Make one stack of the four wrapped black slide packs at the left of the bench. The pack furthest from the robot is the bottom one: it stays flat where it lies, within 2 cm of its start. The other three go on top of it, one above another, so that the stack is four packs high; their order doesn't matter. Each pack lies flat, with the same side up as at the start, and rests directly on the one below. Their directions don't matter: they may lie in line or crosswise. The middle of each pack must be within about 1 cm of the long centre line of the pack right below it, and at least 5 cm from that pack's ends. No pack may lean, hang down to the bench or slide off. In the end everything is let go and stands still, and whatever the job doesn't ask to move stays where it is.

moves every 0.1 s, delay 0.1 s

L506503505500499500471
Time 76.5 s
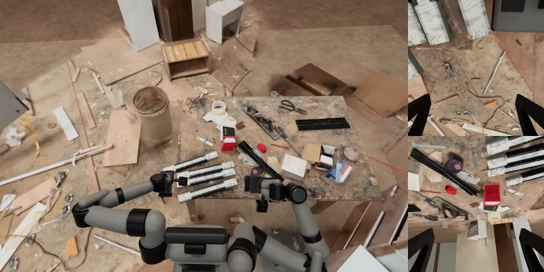C556 R554744348499584554400497504089e592738262 L446792359500600503498503400089e391705306

L512507510500498500471
L520511518500497500483
L525515520499496500500
L526515519498497499500e518520531
L526514519499497499500e520518529
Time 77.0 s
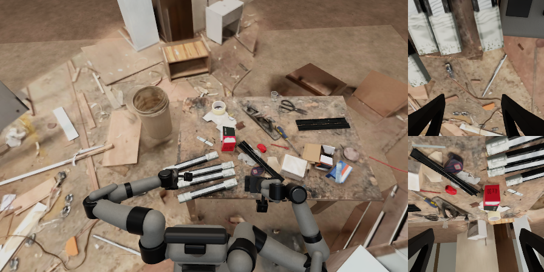C556 R554744348499584554400497504089e592738262 L453796366499600502503502400059e395713315

L525513523500496500500
L528513524500496500500
L521509514
L520510512499498499500
L521513518499497500500
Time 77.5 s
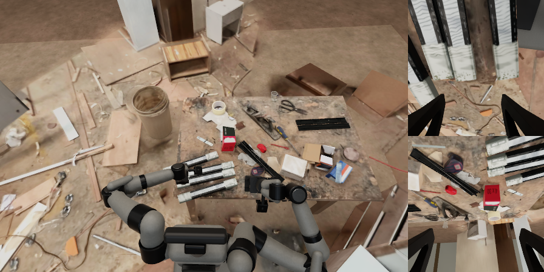C556 R554744348499584554400497504089e592738262 L465802376500600501509501400059e406722328

L525516524500496500500
L521510512
L520510512499497500500
L521513518499496501500
L527515523499496500500
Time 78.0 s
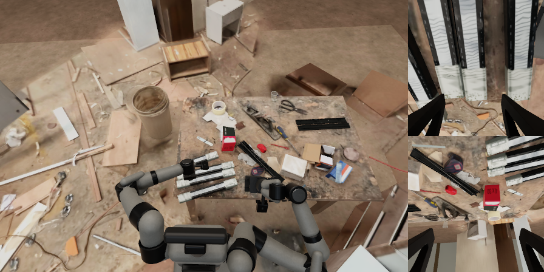C556 R554744348499584554400497504089e592738262 L473807385499600501515502401059e416728334

L522509512
L520509513500498499500
L522512518500497500500
L527516522499496500500
L525510511
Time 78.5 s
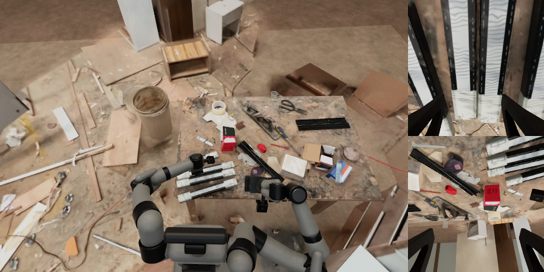C556 R554744348499584554400497504089e592738262 L483813394498600501522501402059e429734340

L521510510
L517514511500499499500
L514516512
L517513508e524503504
L514509507e520500503
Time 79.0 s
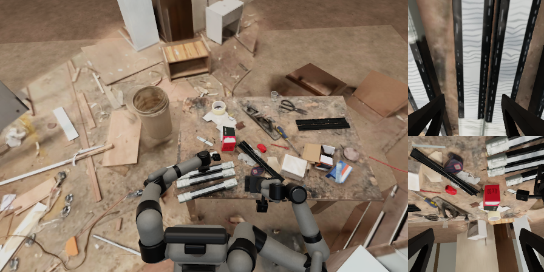C556 R554744348499584554400497504089e592738262 L491819400500600500524500403059e441737342

L508508504
L505507503
L503508503
L501509501
L501508501
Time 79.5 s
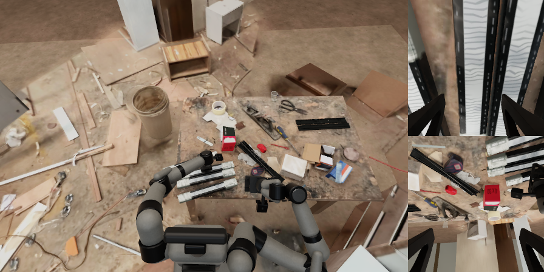C556 R554744348499584554400497504089e592738262 L494823401500600500524500403059e447738342

L502507502
L502507502
L502506501
L501504501
L500502502
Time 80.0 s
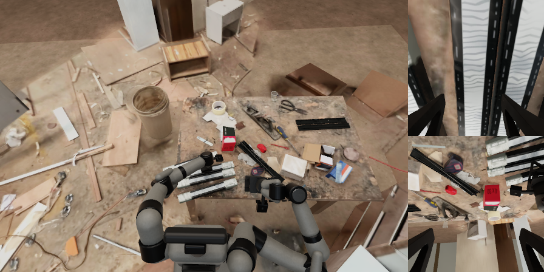C556 R554744348499584554400497504089e592738262 L495826401500600499524499403059e448739342

L500501501
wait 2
L500507501
L500511500500501500500
L501510499
L500506500
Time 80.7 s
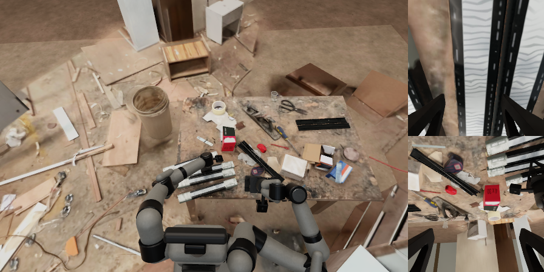C556 R554744348499584554400497504089e592738262 L494828402500600500523500403059e449741342

L501503501
L501502502
L500503502
L499502504
L499502505
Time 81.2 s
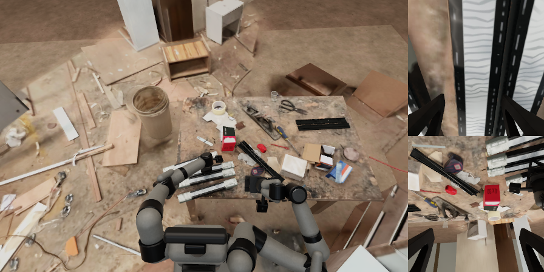C556 R554744348499584554400497504089e592738262 L495830402500600500524500403060e450741342

L498502505
L498502504
L498503504
L498504504
L497506503
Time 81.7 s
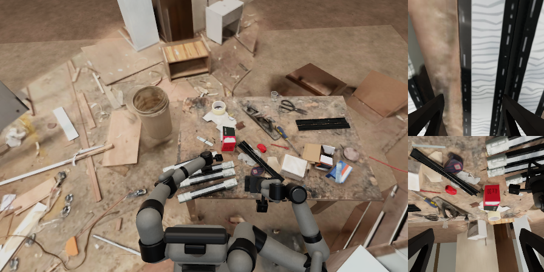C556 R554744348499584554400497504089e592738262 L495830404501600499524499403061e452740342

L497506502
L498505500
L498505499
L498505499
L498505499
L498505499
L498505498
L498505498
L498505499
L499504499
L498505499
L498505499
L498505498
L498499498
L499492499
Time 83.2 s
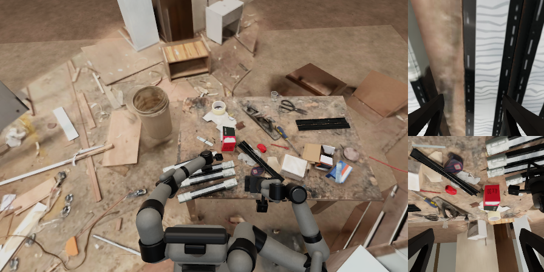C556 R554744348499584554400497504089e592738262 L495830405501600500523500403061e453740342

L499493496
L500494496
L501497494
L501498493
L501498493
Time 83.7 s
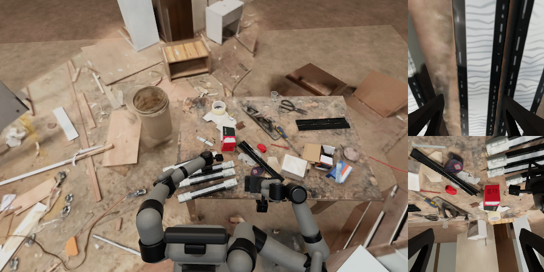C556 R554744348499584554400497504089e592738262 L495828403501600500523500403061e451740342

L500499495
L500499497
L499500499
hold
hold
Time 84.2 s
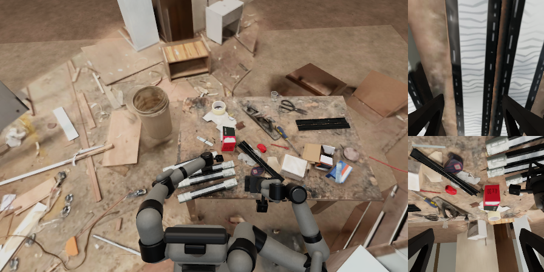C556 R554744348499584554400497504089e592738262 L495827402501600500523500403061e449740342

L500503501
L500506502
L498508502
L501506501
L501504502
L500503503
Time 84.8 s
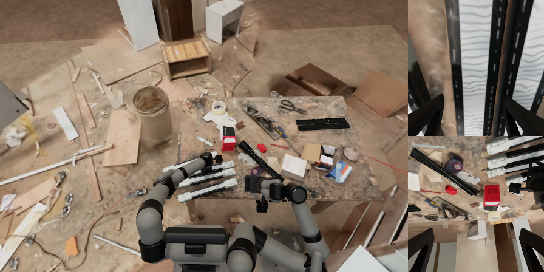C556 R554744348499584554400497504089e592738262 L494830402500600499524499403061e450741342

L499503504
L499503505
L498503505
L498504504
L498503504
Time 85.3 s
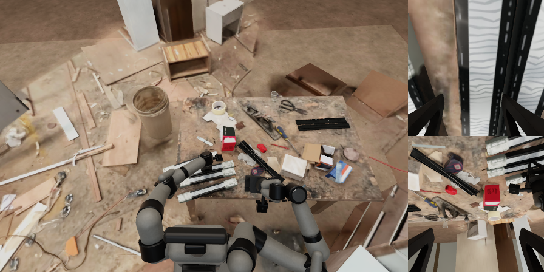C556 R554744348499584554400497504089e592738262 L495830404501600500523499403061e452741342

L497503504
L497503505
L497503504
L497502502
L498501501
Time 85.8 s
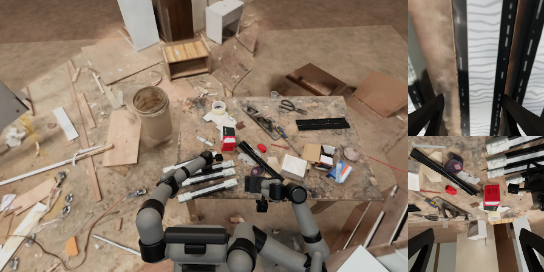C556 R554744348499584554400497504089e592738262 L495831405501600499523499403061e454741342

L499500502
L499501501
L498501502
L498500502
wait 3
L499502499
L500505497
L500506497
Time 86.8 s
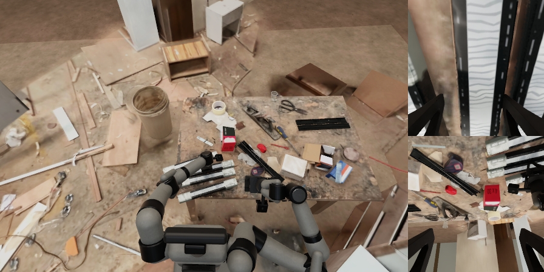C556 R554744348499584554400497504089e592738262 L495831405501600500523500403061e454741342

L500508498
L502505498
L502503498
L503501499500500500469
L503501499500500500469
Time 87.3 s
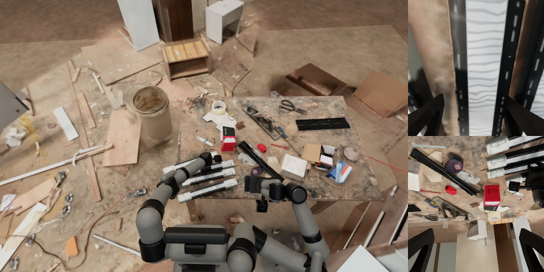C556 R554744348499584554400497504089e592738262 L494834405500600500523500403049e454742342

L501500500500500500482
L501500500500500500486
L502500499500500500486
L501500500500500500486
L501495500
L501490500
L501480501
L502469504
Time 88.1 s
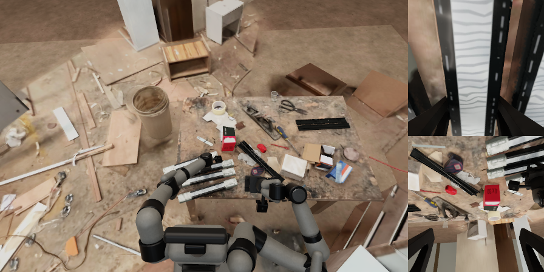C556 R554744348499584554400497504089e592738262 L494834404499600499523499403046e454741342

L503462506
L506461505
L507475502
L505487502
L503494501
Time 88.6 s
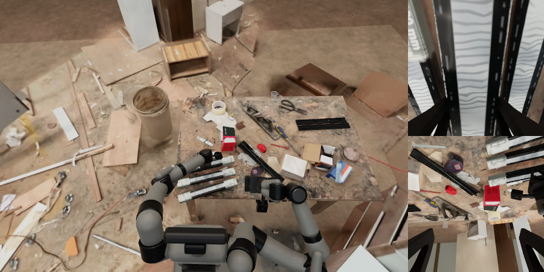C556 R554744348499584554400497504089e592738262 L493823405499600500523500403045e449737343

L503494501
L503494501
L503494501
L503494501
L503495501
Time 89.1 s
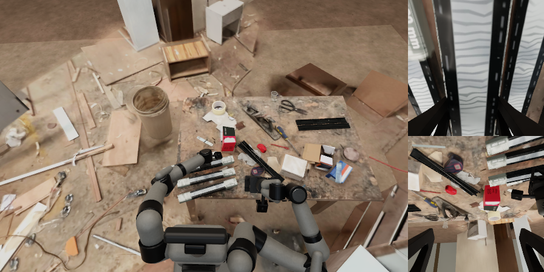C556 R554744348499584554400497504089e592738262 L493822405499600500524500403045e449737343

L503497500
hold
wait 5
L494500502
L489500503
L477500507500498500490
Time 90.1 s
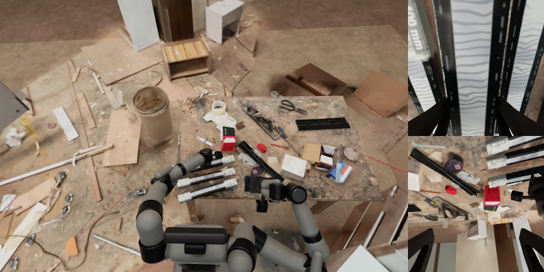C556 R554744348499584554400497504089e592738262 L493821405500600500523500403045e448736343

L468500510500497500490
L461500512500496500490
L461500512501496500490
L467499510501497500490
L468501510501497500490
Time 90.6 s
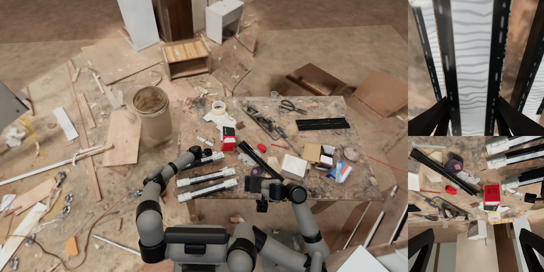C556 R554744348499584554400497504089e592738262 L477821409499600499529500404045e440735343

L469502511500498499490
L477502508
L485510504
L491516503
L497516502
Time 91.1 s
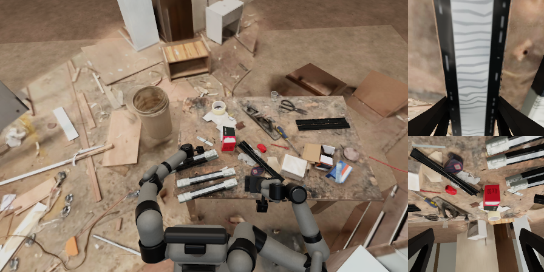C556 R554744348499584554400497504089e592738262 L467823413500600499532499405045e437734342

L500513499
L501509501
L498508504
L498506503502500500520
L498504502501500500520
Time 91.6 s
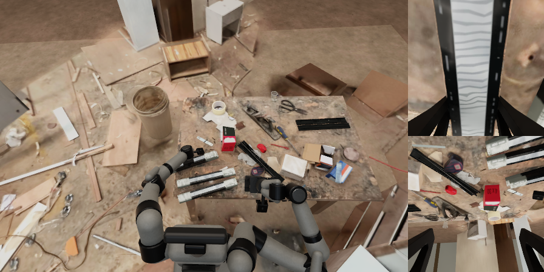C556 R554744348499584554400497504089e592738262 L467827413500600498532498405047e439737342

L498503501501500500516
L496507497
L496509495
L497508496
L498507496
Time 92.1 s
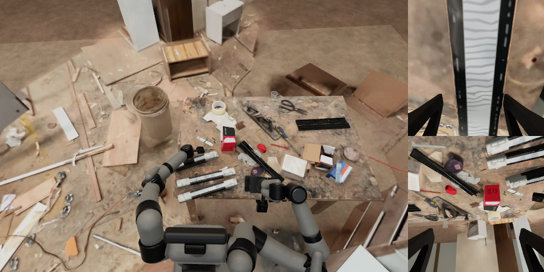C556 R554744348499584554400497504089e592738262 L468826414501600501531500405063e439736342

L498497498499500501513
L498486500500500501513
L501471498500499500507
L506460497
L515473489500501500500
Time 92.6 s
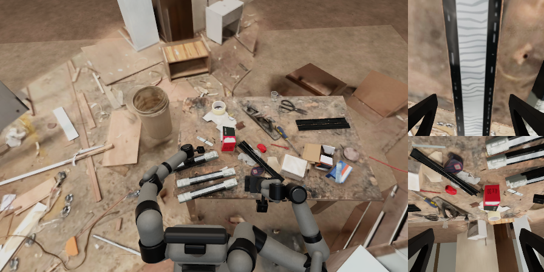C556 R554744348499584554400497504089e592738262 L469818413501600501531500405075e436734342

L522490481
L527502473498502500500
L517504482
L517504484500502500500
L522505480500502501500
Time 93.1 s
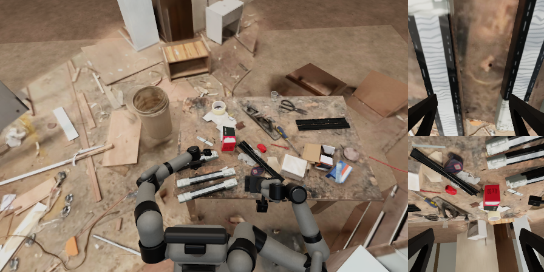C556 R554744348499584554400497504089e592738262 L478816405501600501528500404075e434733342

L530508473499503500500
L521507482
L518508485499502500500
L516510486
L516512484499502500500
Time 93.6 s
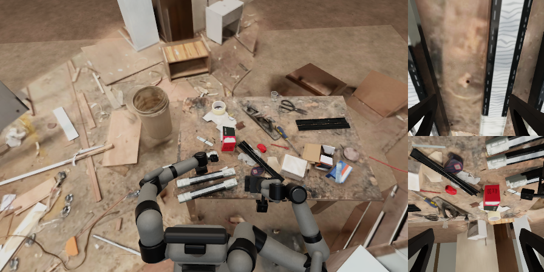C556 R554744348499584554400497504089e592738262 L488819397500600501525501403075e437736341

L517510485
L512507490
L506504494
L504505496
L502506497
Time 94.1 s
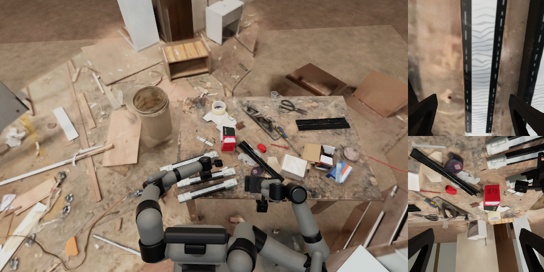C556 R554744348499584554400497504089e592738262 L494823392501600499523499403075e439740340

L503507496
L501508496
L499508497
L499507497
L500507498
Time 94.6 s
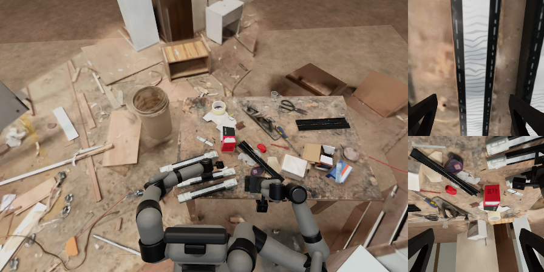C556 R554744348499584554400497504089e592738262 L496825390501600500522499403075e440742340

L500505498
L499504499
L498502500
L497502500
L497501500
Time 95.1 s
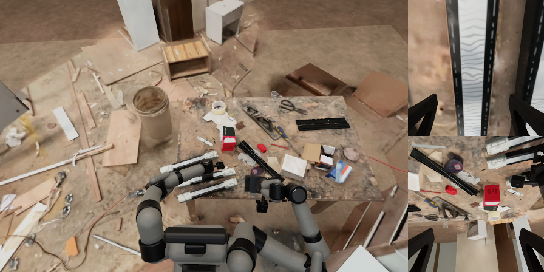C556 R554744348499584554400497504089e592738262 L496827390501600500523499403075e441743340

L497501500
L497501500
L498501500
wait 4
L500504498
L501507497
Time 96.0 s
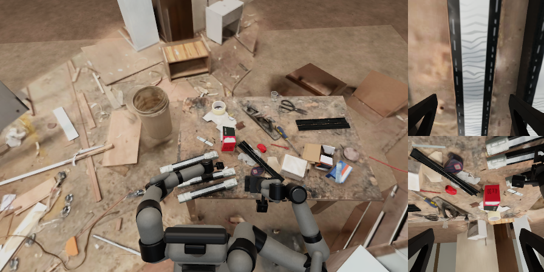C556 R554744348499584554400497504089e592738262 L495827390500600500523500403075e441743340

L501512498
L501514499
L502513500
L503511500
L503506501500501499460
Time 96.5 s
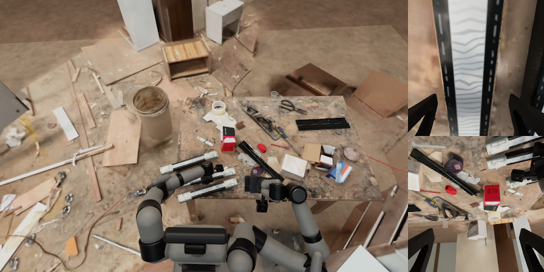C556 R554744348499584554400497504089e592738262 L495833389499600499523500403075e442746339

L503501502500501499460
L503498503501501499469
L503498501500501499486
L503498501500501499486
L504498501500501499486
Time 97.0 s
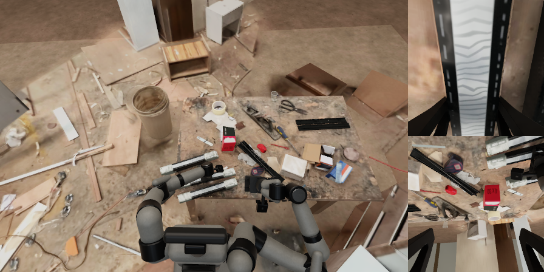C556 R554744348499584554400497504089e592738262 L495834389499600500523500403045e443746339

L503490502
L501481504
L490465513
L480451524
L474449529503499500490
L473456527
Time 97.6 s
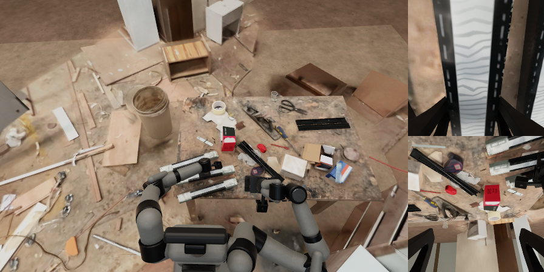C556 R554744348499584554400497504089e592738262 L491823392500600498521498402045e438740340

L485474515
L496487507
L506493502
L506493502
L505493502
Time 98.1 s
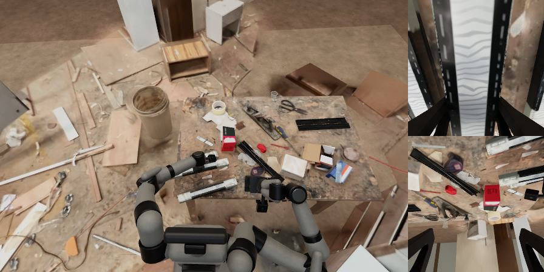C556 R554744348499584554400497504089e592738262 L484816397499600499523500403045e434734341

L505493502
L504494503
L501495503
L501497502
L500498501
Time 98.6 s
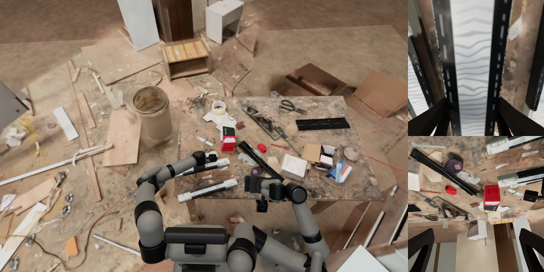C556 R554744348499584554400497504089e592738262 L485815397500600500522500403045e434733341

hold
hold
L494500505500499500490
L488500510500498501490
L478501518500496501490
L469501524500495501490
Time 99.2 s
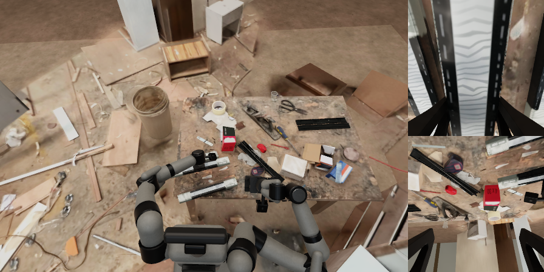C556 R554744348499584554400497504089e592738262 L484815399501600499523499403045e434732342

L474500520501496501490
L474501520501496501490
L471504522500496501490
L473503522501496502490
L482510513
